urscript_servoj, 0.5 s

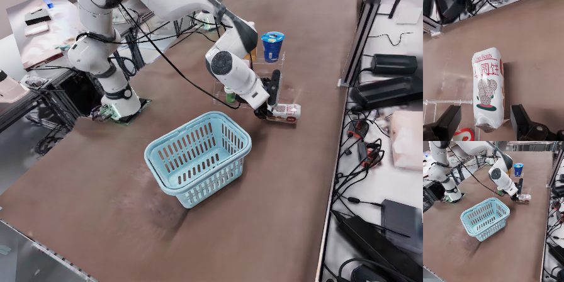R joints 6 32 -5 -103 60 140 -46, 718 116 121, 30 54 -79, 12 -84 -53, 62. Camera 878 -606 743, -37 56 -74, 90 42 -13
servoj([0.1060, 0.5665, -0.0874, -1.7974, 1.0559, 2.4457, -0.7958])
rq_move(3)

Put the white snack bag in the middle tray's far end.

servoj([0.0989, 0.5795, -0.0796, -1.7903, 1.0677, 2.4542, -0.8102])
rq_move(0)
